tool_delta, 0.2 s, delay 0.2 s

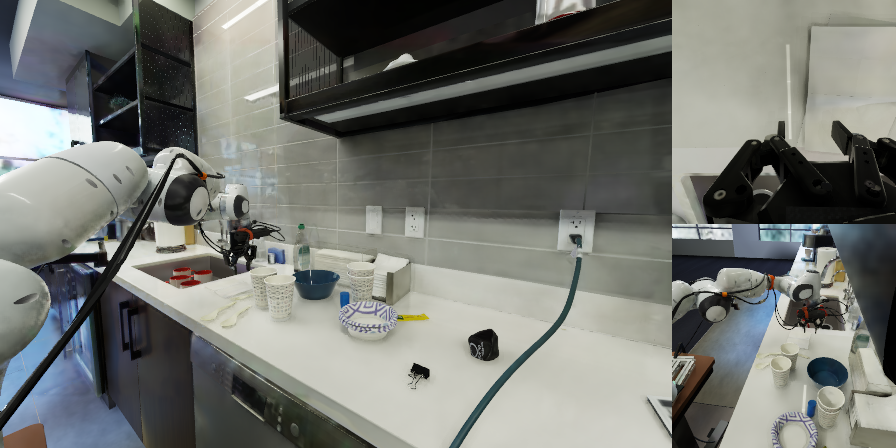R -381 296 1017, 1 100 6, -61 5 -79, 54. Camera 347, 0 10 99, 100 0 0

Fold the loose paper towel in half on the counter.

R507546417493504501530
